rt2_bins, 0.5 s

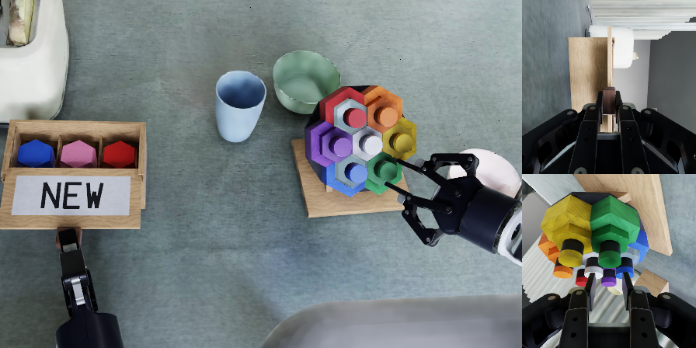R 431 -167 111, 72 61 -34, -67 45 -59, 33. L 366 285 75, 98 21 0, 0 0 100, 17. Camera -24 178 845, 53 -17 -83, -11 -99 13

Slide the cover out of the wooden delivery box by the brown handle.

0 128 128 128 128 128 128 162 114 129 128 128 128 128 255
